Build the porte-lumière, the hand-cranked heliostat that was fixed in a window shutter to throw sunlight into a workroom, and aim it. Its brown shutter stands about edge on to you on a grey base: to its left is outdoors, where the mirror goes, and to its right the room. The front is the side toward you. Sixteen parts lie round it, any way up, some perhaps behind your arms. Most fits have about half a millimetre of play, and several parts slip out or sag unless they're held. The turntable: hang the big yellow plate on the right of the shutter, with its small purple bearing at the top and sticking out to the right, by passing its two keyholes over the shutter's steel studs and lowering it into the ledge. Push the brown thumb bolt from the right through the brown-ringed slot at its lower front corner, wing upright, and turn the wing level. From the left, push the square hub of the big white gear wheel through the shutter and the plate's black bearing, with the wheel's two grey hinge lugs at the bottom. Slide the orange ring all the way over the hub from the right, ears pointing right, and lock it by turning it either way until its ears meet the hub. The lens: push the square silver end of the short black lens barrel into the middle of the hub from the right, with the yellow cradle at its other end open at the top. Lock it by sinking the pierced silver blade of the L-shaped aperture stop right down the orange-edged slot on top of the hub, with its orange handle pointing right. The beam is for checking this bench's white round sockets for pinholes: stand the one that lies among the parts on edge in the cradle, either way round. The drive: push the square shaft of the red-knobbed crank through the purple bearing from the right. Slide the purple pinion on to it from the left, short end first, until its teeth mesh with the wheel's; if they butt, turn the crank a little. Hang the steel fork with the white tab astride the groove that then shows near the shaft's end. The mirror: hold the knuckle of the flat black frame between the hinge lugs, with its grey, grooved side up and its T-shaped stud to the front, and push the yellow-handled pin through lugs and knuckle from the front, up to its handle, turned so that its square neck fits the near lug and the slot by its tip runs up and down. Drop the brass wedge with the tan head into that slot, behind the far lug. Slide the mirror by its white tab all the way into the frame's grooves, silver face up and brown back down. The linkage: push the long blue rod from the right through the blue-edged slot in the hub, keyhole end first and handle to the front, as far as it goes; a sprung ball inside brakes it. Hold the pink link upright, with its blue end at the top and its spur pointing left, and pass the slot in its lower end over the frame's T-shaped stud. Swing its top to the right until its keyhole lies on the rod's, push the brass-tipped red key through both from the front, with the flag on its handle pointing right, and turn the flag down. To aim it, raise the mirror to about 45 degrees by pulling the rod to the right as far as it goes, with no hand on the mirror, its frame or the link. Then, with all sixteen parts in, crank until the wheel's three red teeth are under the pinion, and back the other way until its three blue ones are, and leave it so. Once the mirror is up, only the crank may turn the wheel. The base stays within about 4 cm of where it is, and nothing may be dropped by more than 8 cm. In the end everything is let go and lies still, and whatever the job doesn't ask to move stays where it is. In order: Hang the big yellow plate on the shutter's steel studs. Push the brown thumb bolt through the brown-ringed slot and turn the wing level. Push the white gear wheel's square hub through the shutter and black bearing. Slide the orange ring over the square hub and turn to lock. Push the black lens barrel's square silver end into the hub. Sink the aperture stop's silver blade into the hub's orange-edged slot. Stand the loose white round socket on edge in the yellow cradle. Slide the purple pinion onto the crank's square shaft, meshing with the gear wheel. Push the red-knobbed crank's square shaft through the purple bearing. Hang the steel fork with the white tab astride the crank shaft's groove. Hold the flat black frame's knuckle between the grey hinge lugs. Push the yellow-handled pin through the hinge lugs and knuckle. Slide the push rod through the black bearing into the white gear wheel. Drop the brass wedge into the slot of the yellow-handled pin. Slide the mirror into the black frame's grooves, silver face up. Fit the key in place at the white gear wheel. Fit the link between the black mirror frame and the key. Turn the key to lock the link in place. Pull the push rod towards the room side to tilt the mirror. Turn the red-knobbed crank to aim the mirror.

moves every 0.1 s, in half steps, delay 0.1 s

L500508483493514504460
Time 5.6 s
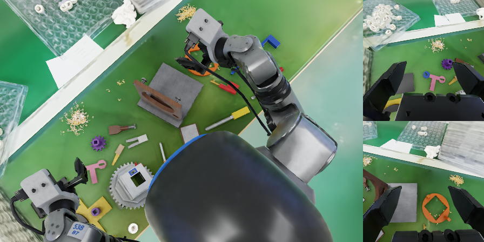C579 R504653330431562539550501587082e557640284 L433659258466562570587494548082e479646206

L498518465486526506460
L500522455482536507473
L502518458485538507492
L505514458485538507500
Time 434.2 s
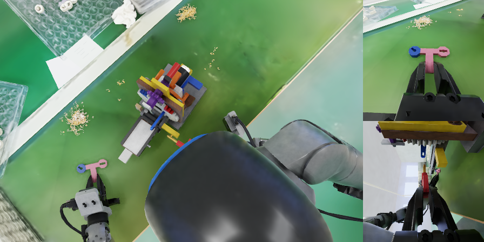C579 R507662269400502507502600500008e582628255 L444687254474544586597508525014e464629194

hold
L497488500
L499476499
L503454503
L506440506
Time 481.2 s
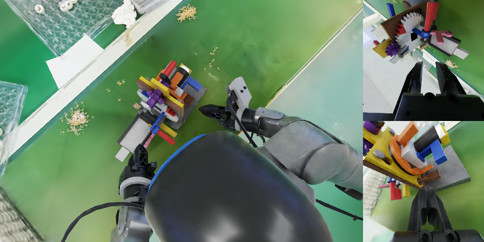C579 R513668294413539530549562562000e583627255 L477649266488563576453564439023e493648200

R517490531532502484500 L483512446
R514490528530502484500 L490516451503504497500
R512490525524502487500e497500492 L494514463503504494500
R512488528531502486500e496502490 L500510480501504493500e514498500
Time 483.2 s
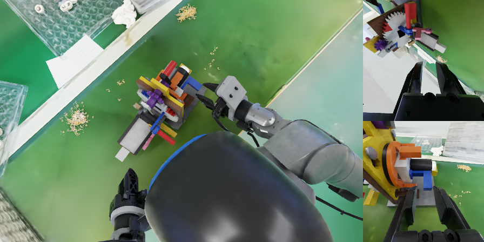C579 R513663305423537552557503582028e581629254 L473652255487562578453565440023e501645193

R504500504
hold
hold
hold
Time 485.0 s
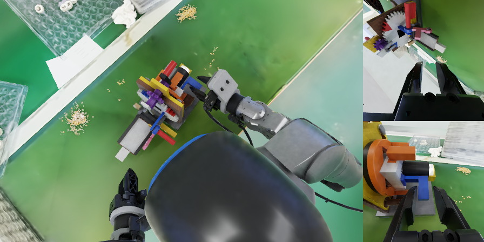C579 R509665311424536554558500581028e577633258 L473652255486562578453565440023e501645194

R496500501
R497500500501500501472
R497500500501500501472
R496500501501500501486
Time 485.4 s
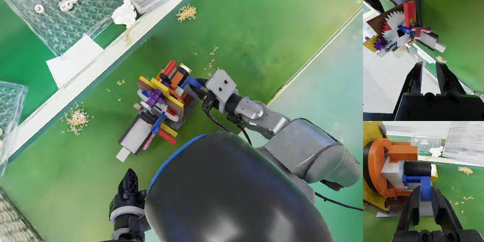C579 R508666310424536554558501582016e577634259 L473652255486562578453565440023e501645194

R497502500500500500486
R499500501500500500486
R499500501
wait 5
R503500500
R503498500
hold
hold
hold
hold
R504498504
R507498510
R507498513501504499490
R509500520501508499490
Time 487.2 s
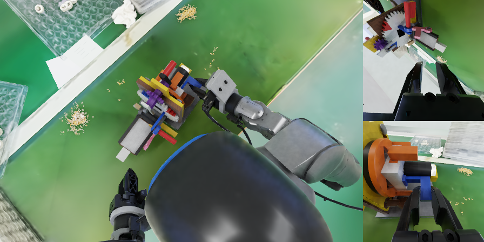C579 R508665310423536553557500582016e577634259 L473652255486562578453565440023e501645194

R509502525500510497490
R510504524500510497490
R520500522500506500490
R500500500500500500490
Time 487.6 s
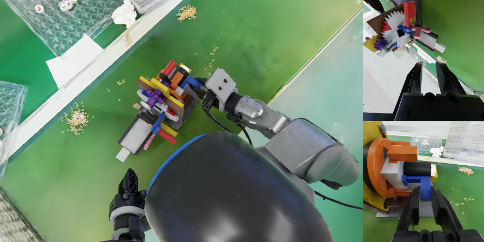C579 R508666311423537552557501582016e577634259 L473652255486562578453565440023e501645194

R500500500
hold
hold
hold
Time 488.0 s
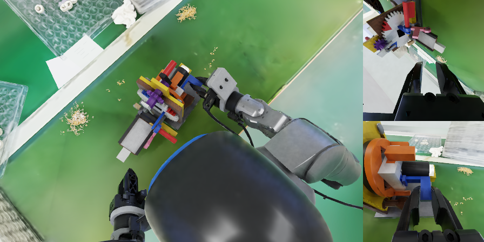C579 R509666311423537553557501582016e577634259 L473652255486562578453565440023e501645194

R503498500
R504498501
R504498501
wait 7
R504498507
R507498510
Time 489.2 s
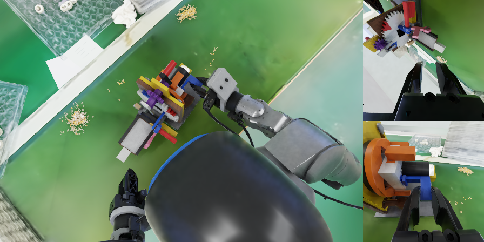C579 R509666311423537553557501582016e577634259 L473652255486562578453565440023e501645194

R509498514
R510500518
R509502520501506499490
R510502521503508497490
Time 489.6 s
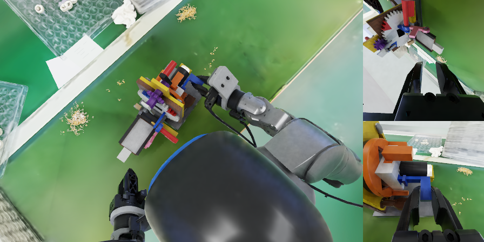C579 R510666312423537552556501583016e577633260 L473652255486562578453565440023e501645194

R513504521503508497490
R517504525503506497490
R521502527503504497490
R526502528503506497490
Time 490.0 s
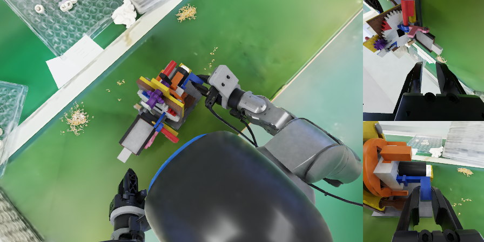C579 R510666313422536551555500583016e577634261 L473652255486562578453565440023e501645194

R520504525503506497490
R517504522501506499490
R517504522501506499490
R520504525500508497490
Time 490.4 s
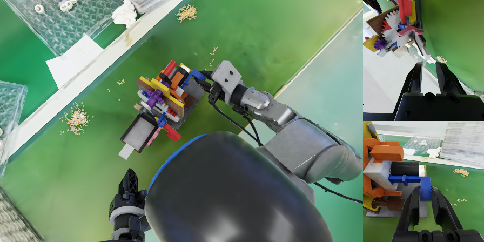C579 R511665315422536552555500583016e578633262 L473652255486562578453565440023e501645194

R516504521500508497490
R514504517500508497490
R511504514500506497490
R511504514500506497490
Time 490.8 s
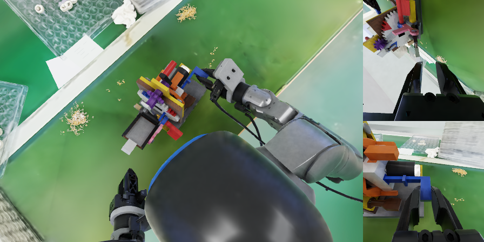C579 R513665317423536552556500583016e578633262 L473652255486562578453565440023e501645194

R511504514500506497490
R510504513500506497490
R510504510
R509504508
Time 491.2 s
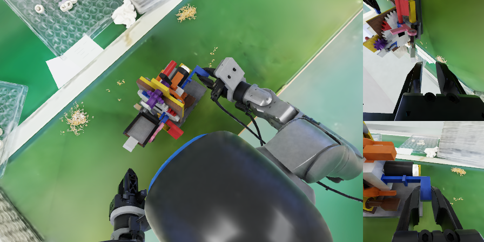C579 R513666317423536553556500583016e578633262 L473652255486562578453565440023e501645194

R507504507
R506504506
R506504506
R506504506
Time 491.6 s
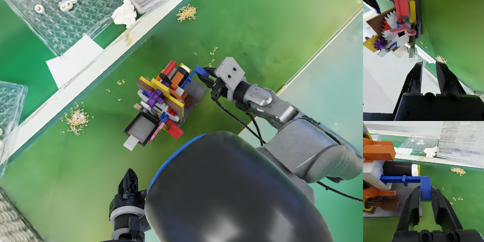C579 R513666317423536553557500582016e578633262 L473652255486562578453565440023e501645194

R503502503500504497514
R501502499499504496510
R501500499500502497506
R494500494
R507494484
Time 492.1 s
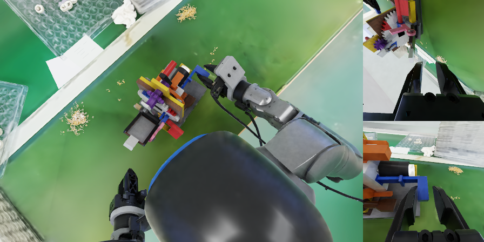C579 R514666318425537555559499581026e578633262 L473652255486562578453565440023e501645194

R521488476
R528480469
R527474470
R525472477506494500500
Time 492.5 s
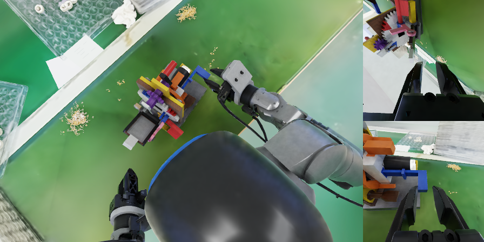C579 R519665315426539555559498581025e581629259 L473652255486562578453565440023e501645194

R525472483508488497500
R508466491513474493500
R497462497518466490500
R484462496518460490500
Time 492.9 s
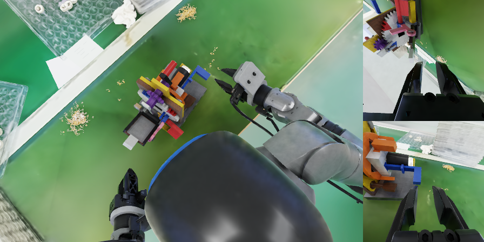C579 R525661315425540553554490584025e585624258 L473652255486562578453565440023e501645194

R479466493517458491500
R469470489513456493500
R465472488511454494500
R465476485508454494500
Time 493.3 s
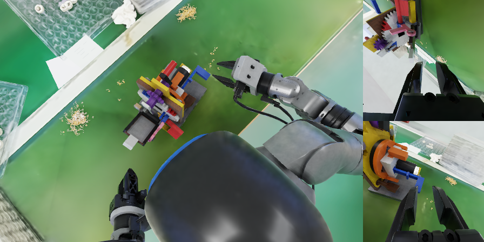C579 R521655315417540538532478592025e588620265 L473652255486562578453565440023e501645194

R463478483508454494500
R463478483507456496500
R466478486507456496500
R469476489508456494500
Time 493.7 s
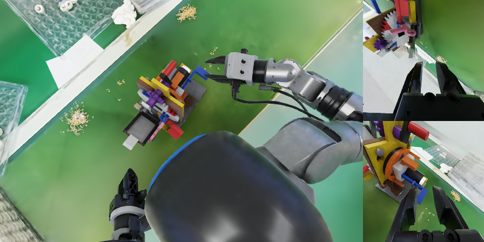C579 R515651314411542518506470595025e587619274 L473652255486562578453565440023e501645194

R472474492511456494500
R476472496513458493500
R480470500514458491500
R484470502514458491500
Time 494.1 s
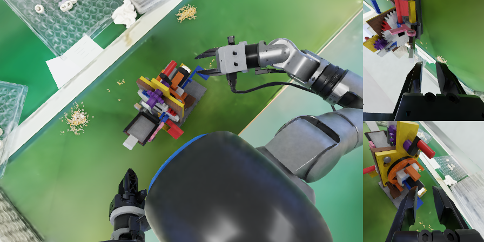C579 R510646315411545500481462591025e584617283 L473652255486562578453565440023e501645194

R486470503515458493500e472496543
R487474499514458491500e471496541
R489478494514458489500
R490486490513456484500
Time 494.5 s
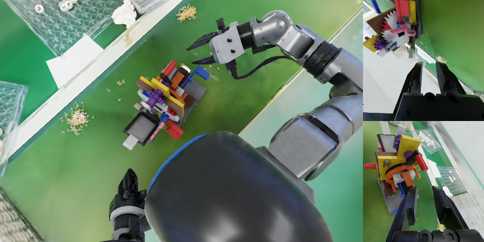C579 R506639317414549485459453578025e579616292 L473652255486562578453565440023e501645194

R490490487513456484500
R490494485511458483500
R491498483510460482500
R493506485507470484500
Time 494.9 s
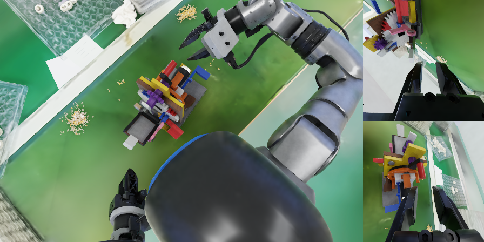C579 R503635316423556469439450561025e573614299 L473652255486562578453565440023e501645194

R496514487504482487500
R496518487503488489500
R496512490501492493500
R499508493500494494500
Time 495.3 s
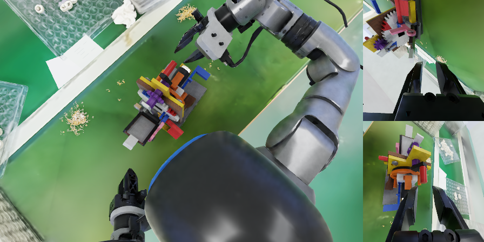C579 R501636314429561464431451554025e569613301 L473652255486562578453565440023e501645194

R503506494501494496500
R503504494501494496500
R503502497
R501502496
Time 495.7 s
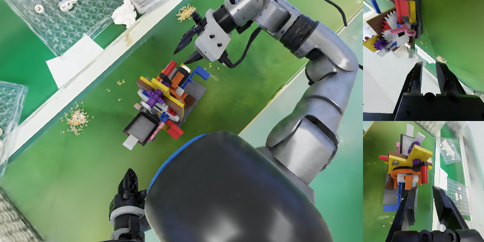C579 R501637314430561463430452553025e568614302 L473652255486562578453565440023e501645194

hold
hold
hold
hold
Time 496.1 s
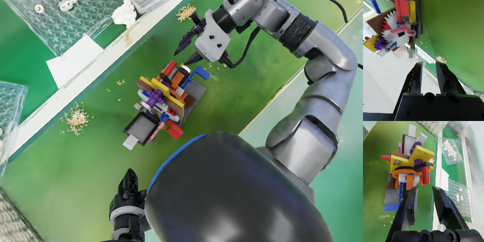C579 R501637313432562462428453552025e568614302 L473652255486562578453565440023e501645194

hold
R491504494500500503500
R483508489501498504500
R484504490
R486506489
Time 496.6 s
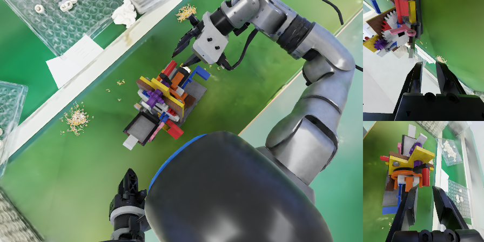C579 R499638312431562462429452551025e568615302 L473652255486562578453565440023e501645194

R487508490
R484510490
R489506494
R490508493
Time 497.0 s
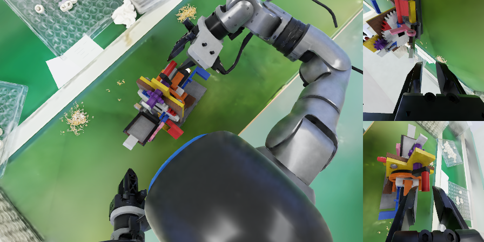C579 R497639311431561462429451550025e567616302 L473652255486562578453565440023e501645194

R490508493
R490506493
R491504494
R493504496
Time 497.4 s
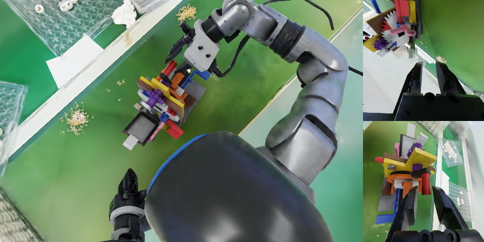C579 R496641310431562462429451551025e566617302 L473652255486562578453565440023e501645194

R494502497
R497500497
R499500499501500501476
R499500499501500501476
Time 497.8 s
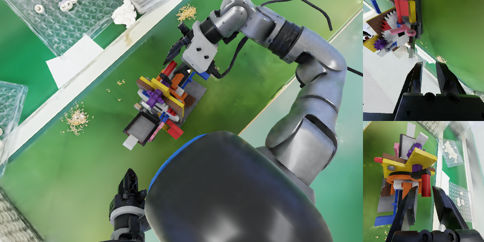C579 R495641310431562462429451550020e565617302 L473652255486562578453565440023e501645194

R499500499501498501488
R499500499500498500488
R499500499500500500488
hold
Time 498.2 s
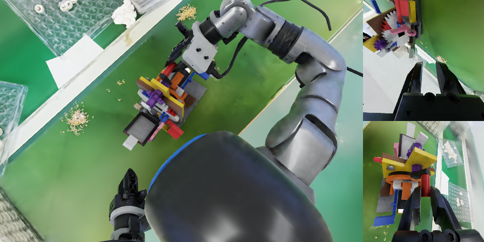C579 R495641310431562462429451550014e565617302 L473652255486562578453565440023e501645194

hold
hold
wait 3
R504498496
R510496493
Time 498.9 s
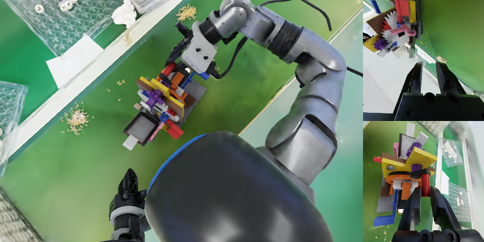C579 R495641310431562462429451550014e565617302 L473652255486562578453565440023e501645194

R513496490
R514496489
R515498487
R515500487
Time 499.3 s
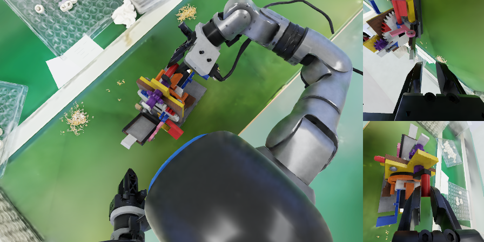C579 R496641309430561464430450550014e568616301 L473652255486562578453565440023e501645194

R515504487
R514506489
R513510490
R511512491
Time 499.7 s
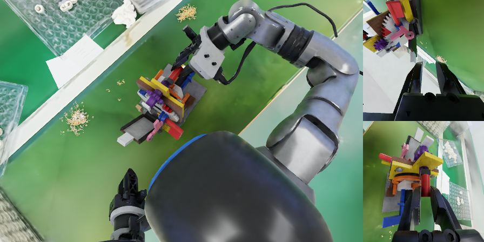C579 R498641307430561463430450551014e570616300 L473652255486562578453565440023e501645194

R510514493
R510516493
R506516494
R503516497
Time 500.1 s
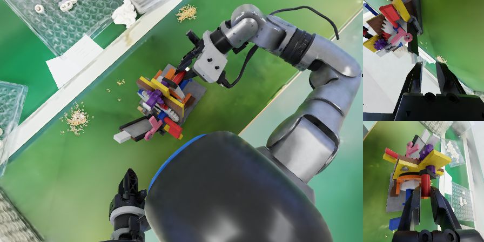C579 R500644306431562463429451551014e571616299 L473652255486562578453565440023e501645194

R501516499
R500518500
R497520500
R494520503
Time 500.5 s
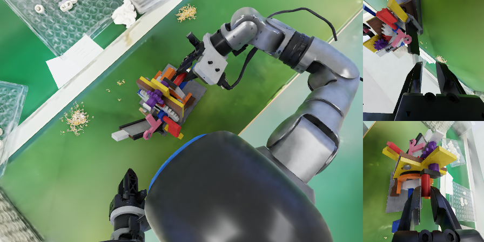C579 R500646306431562463429450550014e571618298 L473652255486562578453565440023e501645194

R496514501
R497508500
hold
hold
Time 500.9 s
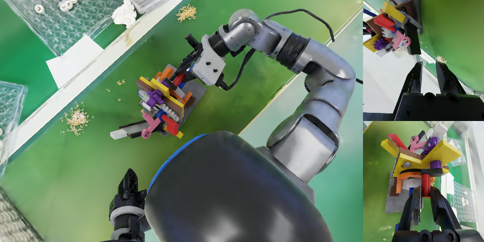C579 R500648307431562463429451550014e570619298 L473652255486562578453565440023e501645194

hold
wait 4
R503496497
R504490496
R506484494
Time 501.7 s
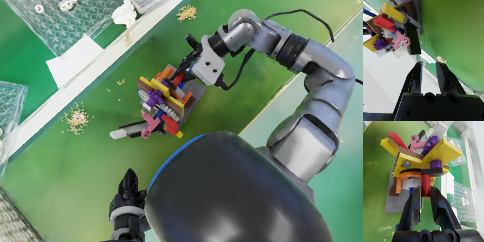C579 R500648307431562463429451550014e570619298 L473652255486562578453565440023e501645194

R506480494
R501476499
R499476499
R496474501
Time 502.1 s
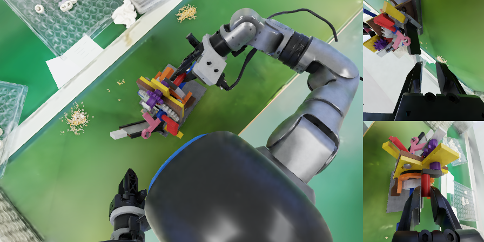C579 R500646306431562463429452551014e571617298 L473652255486562578453565440023e501645194

R494472503
R490474504
R487474507
R485474510500500506490
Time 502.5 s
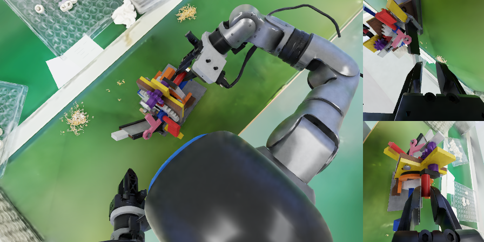C579 R500645306433564462427453550014e570616299 L473652255486562578453565440023e501645194

R480474511500502508490
R478478514500502508490
R478484514499504507490
R479492513497504506490
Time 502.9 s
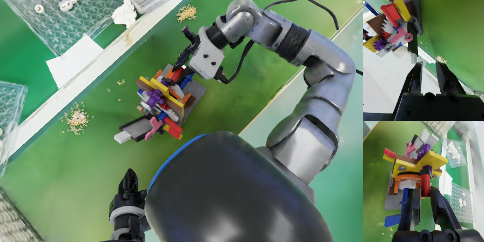C579 R498642308432563462427451548014e568616301 L473652255486562578453565440023e501645194

R487502507
R487506507
R487508507
R490510504
